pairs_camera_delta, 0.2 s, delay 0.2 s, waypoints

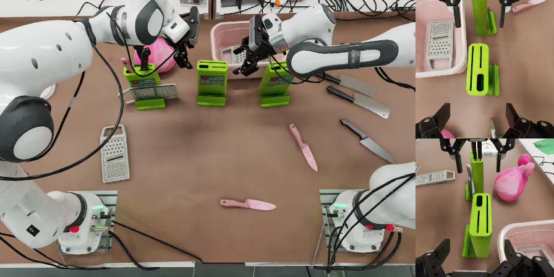R 102 -290 947, -69 19 70, 6 -95 32, 84. L -63 -301 924, 36 30 89, -6 95 -30, 83. Camera 1035, -1 -32 -95

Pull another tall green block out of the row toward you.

L: position x=+17 y=-1 z=+11 rotation rx=-1.6 ry=+0.9 rz=+0.0 grip=+1
